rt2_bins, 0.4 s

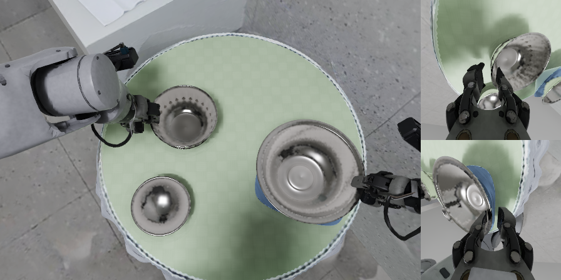R 434 -248 89, 26 44 -86, -11 -87 -48, 23. L 491 191 84, 27 -18 -95, 25 -94 25, 23. Camera 242 11 715, 34 7 -94, 20 -98 0

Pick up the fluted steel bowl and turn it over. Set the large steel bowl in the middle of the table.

0 129 131 123 128 128 128 215 129 126 121 128 128 128 216
